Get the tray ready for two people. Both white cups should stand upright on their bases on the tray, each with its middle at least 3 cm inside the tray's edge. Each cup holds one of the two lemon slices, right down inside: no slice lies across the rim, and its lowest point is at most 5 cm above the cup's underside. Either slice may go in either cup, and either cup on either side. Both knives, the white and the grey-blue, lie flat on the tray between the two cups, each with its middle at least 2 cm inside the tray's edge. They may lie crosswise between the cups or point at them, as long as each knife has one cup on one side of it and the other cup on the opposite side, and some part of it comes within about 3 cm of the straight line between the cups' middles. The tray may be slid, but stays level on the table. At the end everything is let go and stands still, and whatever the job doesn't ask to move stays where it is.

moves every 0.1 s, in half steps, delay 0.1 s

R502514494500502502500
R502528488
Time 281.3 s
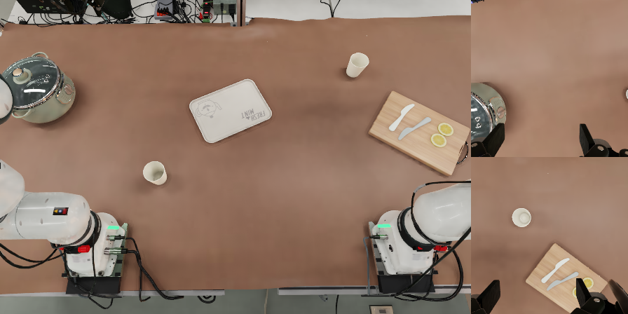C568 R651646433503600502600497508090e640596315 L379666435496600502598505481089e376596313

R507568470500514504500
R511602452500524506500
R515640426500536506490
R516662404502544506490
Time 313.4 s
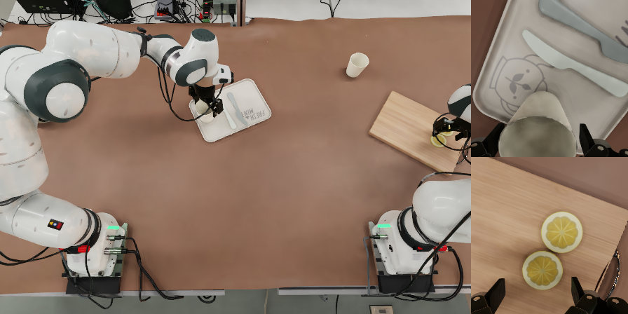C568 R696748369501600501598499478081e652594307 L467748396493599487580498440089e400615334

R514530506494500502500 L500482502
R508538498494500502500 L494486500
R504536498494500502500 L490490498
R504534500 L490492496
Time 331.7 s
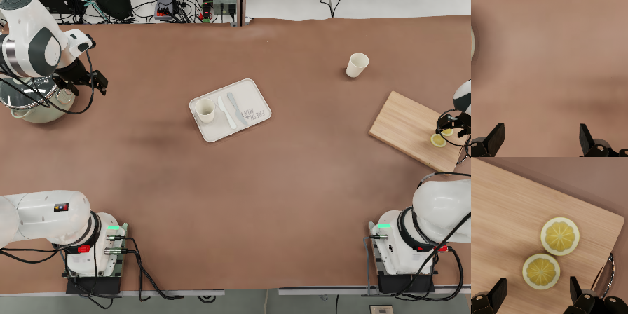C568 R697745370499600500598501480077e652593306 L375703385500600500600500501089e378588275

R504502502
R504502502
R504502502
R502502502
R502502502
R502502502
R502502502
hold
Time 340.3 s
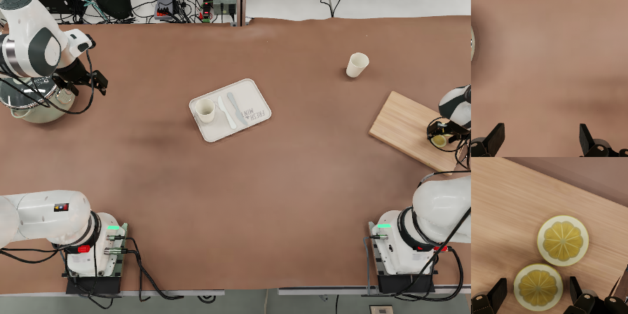C568 R697757370501600500598499479077e655598317 L375703385500600500600500501089e378588275

R498498496
R498498496
hold
hold
hold
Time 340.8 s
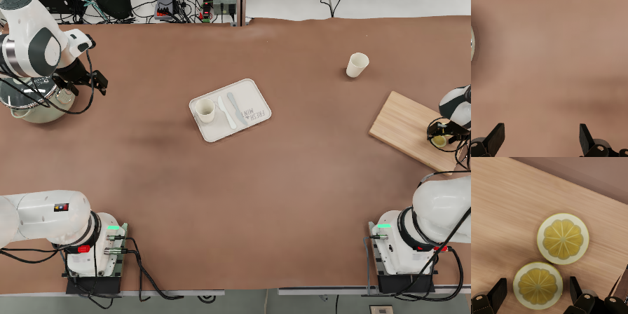C568 R697757370501600500598499479077e655598317 L375703385500600500600500501089e378588275

hold
R500498500502500502460
R500498500502500502460
R500498500502500500460
R504500498500500498460
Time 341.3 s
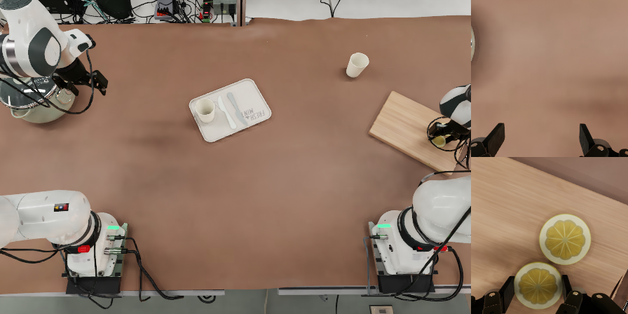C568 R696757370500600500598500479059e655598317 L375703385500600500600500501089e378588275

R502504496500500498460
R502504496500500498460
R500504496500500498460
R502504498
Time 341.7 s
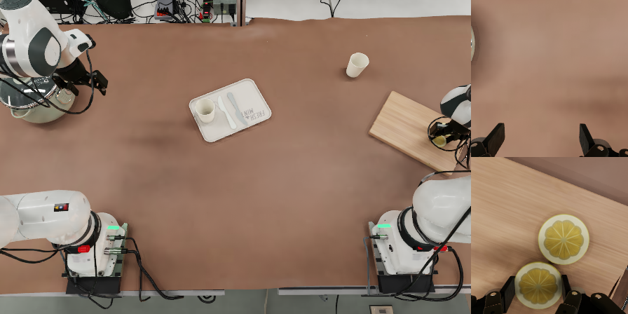C568 R696757370500600500598500479059e655598316 L375703385500600500600500501089e378588275

hold
hold
hold
hold
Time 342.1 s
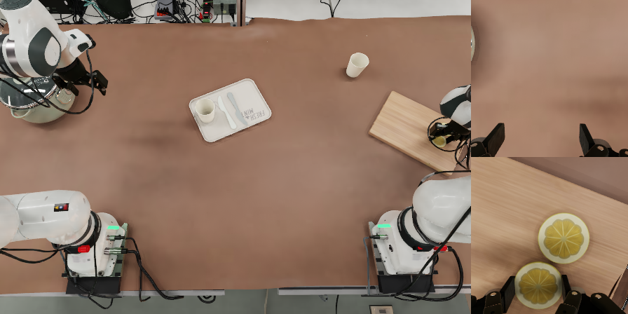C568 R696757370500600501598500479059e655598316 L375703385500600500600500501089e378588275

hold
hold
hold
R496488500
R492474500
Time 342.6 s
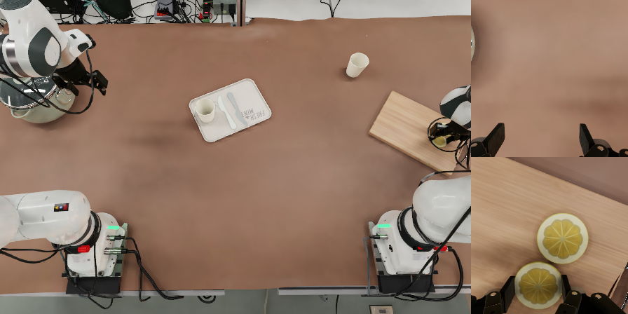C568 R697757370500600501598500480059e655598316 L375703385500600500600500501089e378588275

R458448505
R422422509
R368408514
R326404513502502506490
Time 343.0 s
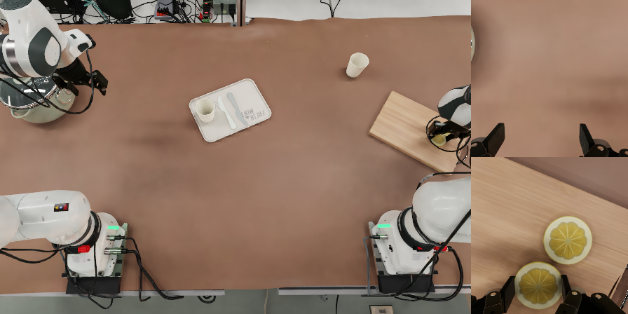C568 R693754371503600499598497480059e652596314 L375703385500600500600500501089e378588275

R302416509502502506490
R292430504
R296446503502496502490
R304456503502490502490
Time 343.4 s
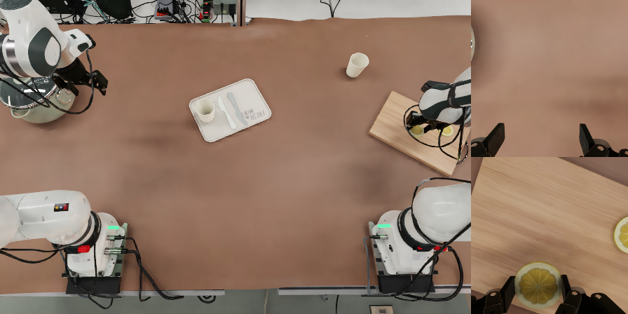C568 R669746375501600500598499481059e645592303 L375703385500600500600500501089e378588275

R310462503504482500490
R312464505504478500490
R314464509506472500490
R314464511508468500490
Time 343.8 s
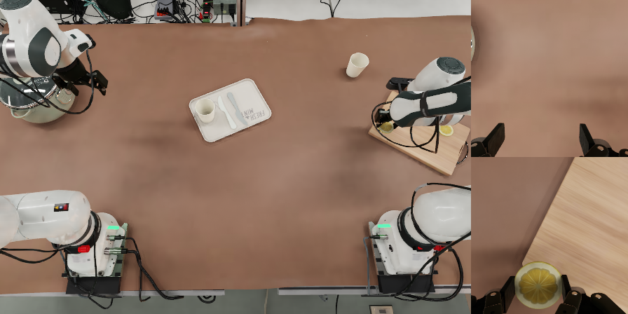C568 R636742378501600503600499492059e638590298 L375703385500600500600500501089e378588275

R314464517510466500490
R312464523512464502490
R312466527512464502490
R311474531512462502490
